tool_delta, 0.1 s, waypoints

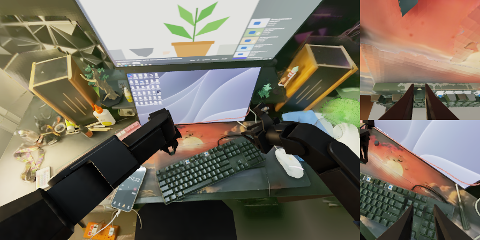R 227 492 246, -43 75 50, 75 0 66, 28. L -38 619 222, 19 92 -35, 91 -3 42, 16. Base. Camera 655, -1 86 51, 100 1 0

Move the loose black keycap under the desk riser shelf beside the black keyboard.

R500500501501501500501 L512495505500503501497 B500500500
